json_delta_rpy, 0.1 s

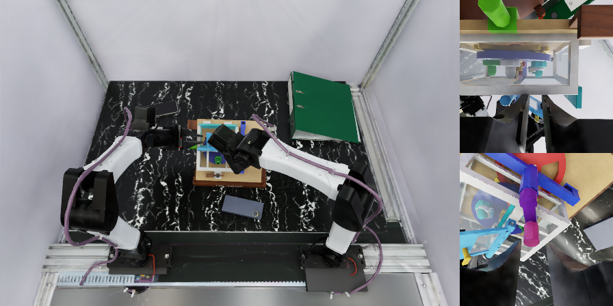R 269 8 184, 57 -3 -82, -71 -53 -47, 32. L 345 125 181, 37 -73 -58, 82 -3 57, 16. Camera -178 10 968, 51 1 -86, 0 -100 -1

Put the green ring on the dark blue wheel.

{"right": {"position": {"x": -5.4, "y": 1.0, "z": 2.1}, "rotation": {"roll": -1.2, "pitch": 0.7, "yaw": 2.7}}}
